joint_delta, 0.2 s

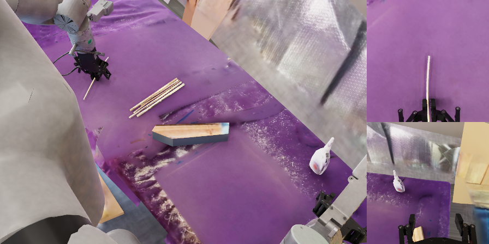R joints -13 7 -2 -106 5 38 7, 457 -223 211, 80 12 -59, 14 -99 -2, 70. L joints -17 53 44 -54 -107 38 29, 341 510 13, 12 9 -99, 60 -80 0, 6. Camera 10 -340 940, 37 49 -79, 80 -60 0

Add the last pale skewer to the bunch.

L495521499446499525517494
